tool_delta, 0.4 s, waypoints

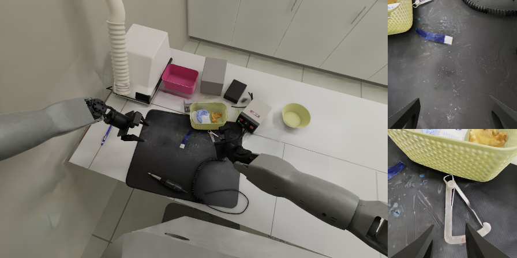R 123 827 299, -31 74 60, 93 10 35, 33. L -202 744 314, 68 73 -12, -18 0 -98, 72. Base. Head 14 66. Camera 878, 1 91 41, 100 -1 0

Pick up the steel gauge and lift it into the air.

R502498517500500500499 L500500500500500500501 B500500500
